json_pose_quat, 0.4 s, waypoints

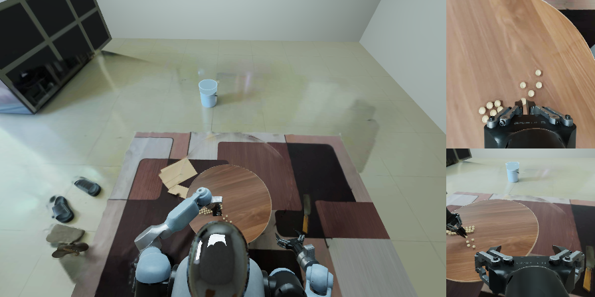R 291 -331 248, 77 22 -60, 26 -97 -3, 104. L 437 22 26, 0 -35 -94, -100 0 0, 10. Camera -43 -9 1356, 62 3 -78, 6 -100 1
{"right": {"position": [0.291, -0.331, 0.248], "rotation": [0.072, -0.887, -0.109, -0.443], "gripper": 0.104}, "left": {"position": [0.437, 0.022, 0.026], "rotation": [0.125, 0.698, -0.694, 0.124], "gripper": 0.010}}

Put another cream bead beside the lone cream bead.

{"left": {"position": [0.436, 0.022, 0.015], "rotation": [0.124, 0.697, -0.695, 0.124], "gripper": 0.023}}
